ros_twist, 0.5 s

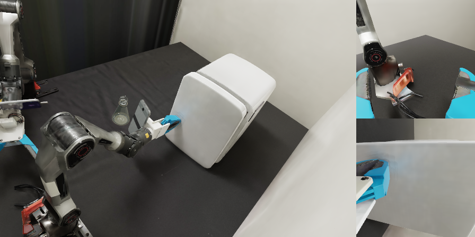R 489 -144 151, 89 38 -24, 25 2 97, 0. L -100 -151 140, -20 -96 -18, -97 23 -12, 133. Camera -32 -649 851, 52 51 -69, 82 -50 26

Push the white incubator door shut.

right_twist: {linear: {x: -0.004, y: -0.003, z: 0.001}, angular: {x: 0.00, y: 0.00, z: 0.00}}
right_gripper: {position: 0.000}
left_twist: {linear: {x: 0.000, y: 0.000, z: 0.000}, angular: {x: 0.00, y: 0.00, z: 0.00}}
left_gripper: {position: 0.133}
